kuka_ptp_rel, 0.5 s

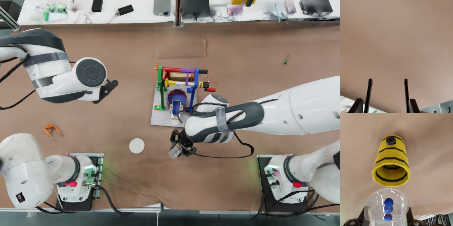R joints 43 14 30 -137 68 151 55, 79 19 102, -45 45 -77, -71 -71 0, 44. L joints -59 -33 17 -151 52 108 63, 378 403 309, 44 48 -76, -75 67 -1, 57. Camera -10 28 930, 33 2 -94, 0 -100 -3

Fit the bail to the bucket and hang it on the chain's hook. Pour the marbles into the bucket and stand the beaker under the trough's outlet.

R: PTP_REL {A1 -3.30, A2 1.15, A3 -0.11, A4 -0.06, A5 5.78, A6 -5.36, A7 -7.90}
R: GRIP(4.1)
L: PTP_REL {A1 0.00, A2 0.00, A3 0.00, A4 0.00, A5 -0.19, A6 0.00, A7 0.00}
L: GRIP(15.9)
